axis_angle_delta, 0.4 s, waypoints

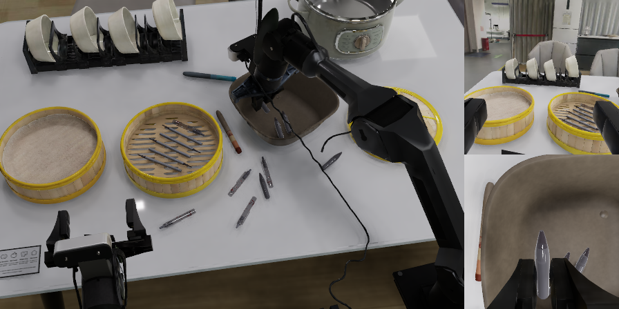R 476 -51 86, 21 9 -97, 41 -91 1, 9. L 182 290 202, 100 0 2, 0 -100 1, 90. Camera -298 165 966, 59 -12 -80, -18 -98 1

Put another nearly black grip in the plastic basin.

right position: 3.1 -1.1 -1.8; rotation: 0.56 -0.69 -0.45 3.2; gripper: 0.0
left rotation: -1.00 -0.03 -0.05 0.1
